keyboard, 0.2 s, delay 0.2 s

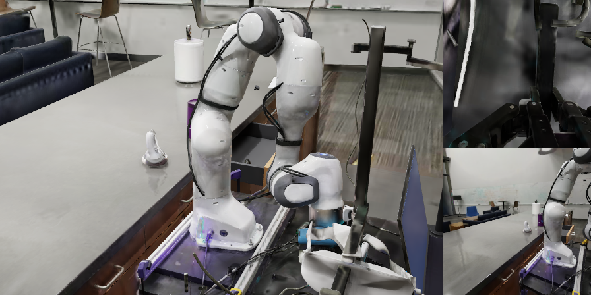R 279 846 1064, 7 97 -23, -96 13 25, 18. Camera 865, 0 39 92, 100 0 0

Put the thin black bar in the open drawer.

> a3 r3 w8 q3 x18
